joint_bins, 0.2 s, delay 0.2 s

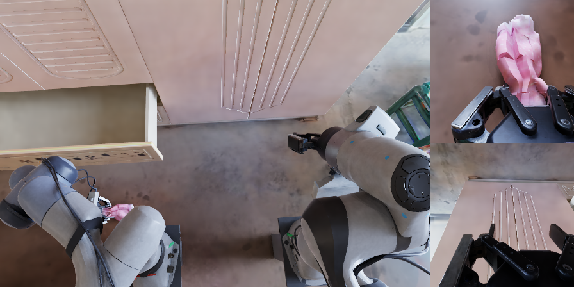R joints 6 -87 11 -164 7 108 8, 247 -202 805, 50 1 -86, -1 100 0, 88. L joints 53 88 8 -90 -39 138 9, 176 562 17, -5 -58 -81, -100 9 0, 48. Camera 31 47 1445, 31 -1 -95, -7 -100 -1

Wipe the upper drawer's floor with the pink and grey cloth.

128 128 128 128 128 128 128 254 128 128 128 128 128 128 128 20
